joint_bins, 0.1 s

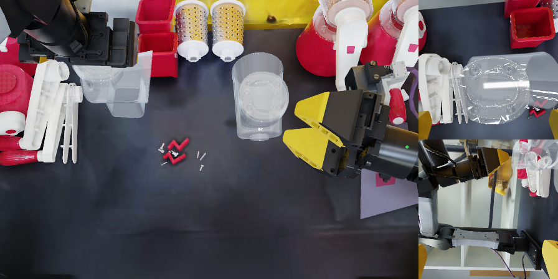R joints 18 53 14 38 -54 84, 204 -101 231, 30 95 -1, 8 -3 -100, 92. L joints -25 93 85 -64 -7 -22, 333 177 187, 31 -2 -95, -4 -100 1, 92. Camera -14 4 726, 37 0 -93, 1 -100 0

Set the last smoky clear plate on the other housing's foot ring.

128 128 128 128 128 128 254 126 113 117 130 124 127 254
